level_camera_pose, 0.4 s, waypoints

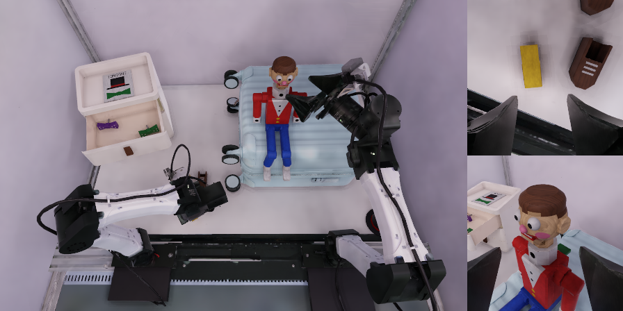R 153 520 510, -67 -20 71, 73 0 68, 84. L -168 895 336, -22 86 47, 88 -3 47, 51. Camera 971, -3 85 52, 100 4 0
R538630377433480571573500568084 L458724334478586547588497547051

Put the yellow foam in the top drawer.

R538630377434480572573500568085 L456725333475587543587501549050
